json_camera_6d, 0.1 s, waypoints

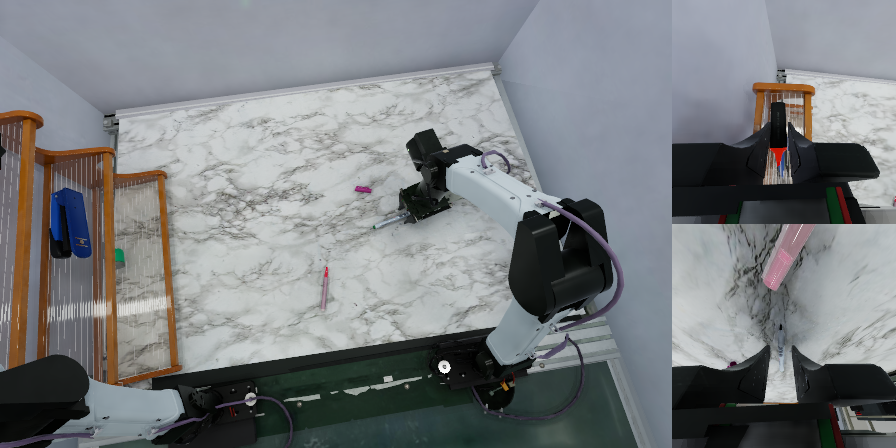R 177 -26 788, 3 27 96, 40 88 -25, 35. L -571 -119 504, -23 -67 70, 97 -25 7, 25. Camera 766, 0 -27 -96
{"right": {"position": [0.177, -0.026, 0.788], "rotation": [0.915, -0.394, 0.084, 0.402, 0.880, -0.254], "gripper": 0.035}, "left": {"position": [-0.571, -0.119, 0.504], "rotation": [-0.128, -0.696, -0.707, 0.965, -0.251, 0.071], "gripper": 0.025}}

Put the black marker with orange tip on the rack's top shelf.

{"right": {"position": [0.177, -0.027, 0.790], "rotation": [0.921, -0.384, 0.071, 0.389, 0.888, -0.245], "gripper": 0.035}, "left": {"position": [-0.570, -0.121, 0.505], "rotation": [-0.127, -0.691, -0.712, 0.967, -0.245, 0.066], "gripper": 0.000}}
